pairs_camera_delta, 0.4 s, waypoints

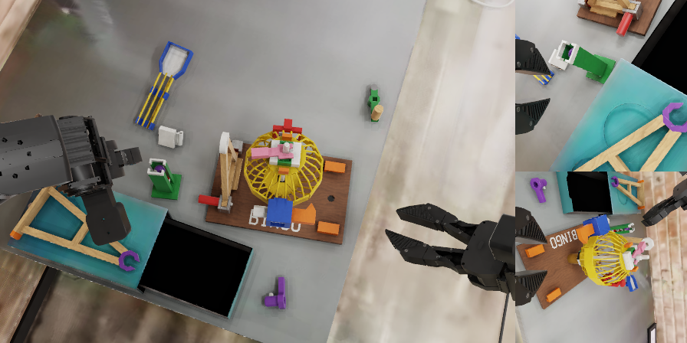R 224 86 852, -70 -22 68, 53 -80 29, 34. L -235 -19 921, 2 -7 100, -97 26 4, 29. Camera 1013, 0 -33 -94

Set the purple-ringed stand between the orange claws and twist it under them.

R: grip=+1 | L: position x=-68 y=+42 z=+7 rotation rx=-12.4 ry=-5.8 rz=-24.9 grip=+1
